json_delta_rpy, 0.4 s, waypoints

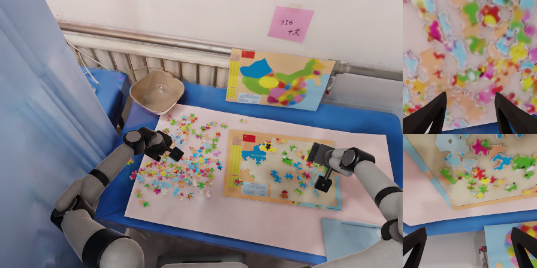R 402 -449 157, 39 -20 -90, 45 89 0, 89. L 499 144 43, -1 -7 -100, -82 57 -3, 50. Camera -3 6 1101, 49 -2 -87, -4 -100 0

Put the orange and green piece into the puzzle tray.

{"right": {"position": {"x": -0.1, "y": 0.1, "z": -0.2}, "grip": 1.00}, "left": {"position": {"x": -7.5, "y": 135.9, "z": -4.7}, "rotation": {"roll": 4.1, "pitch": -0.9, "yaw": 9.8}, "grip": 0.57}}
